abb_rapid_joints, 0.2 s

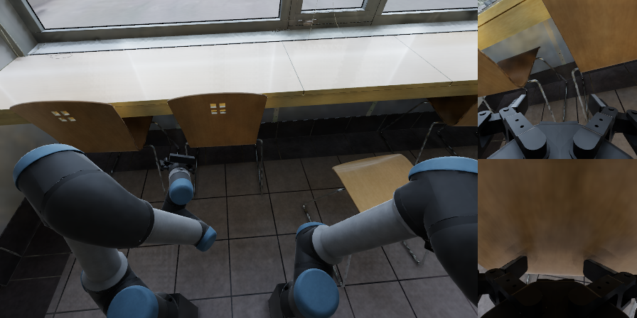R joints -288 -68 109 -91 -41 -137, 172 -757 -200, 85 16 -50, 18 -98 -1, 85. L joints -221 -74 142 -206 -41 -9, 548 196 -138, 86 25 -44, 7 -92 -38, 85. Camera -90 -42 600, 65 -4 -76, -8 -100 -2
T_ROB_R: MoveAbsJ [-288.0,-67.8,109.0,-91.2,-40.6,-137.5], vmax, fine, tool0;
T_ROB_R: g_MoveTo 85.0;
T_ROB_L: MoveAbsJ [-220.9,-74.5,142.5,-205.7,-41.1,-9.0], vmax, fine, tool0;
T_ROB_L: g_MoveTo 85.0;

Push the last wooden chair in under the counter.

T_ROB_R: MoveAbsJ [-286.4,-71.1,114.6,-96.9,-38.0,-133.4], vmax, fine, tool0;
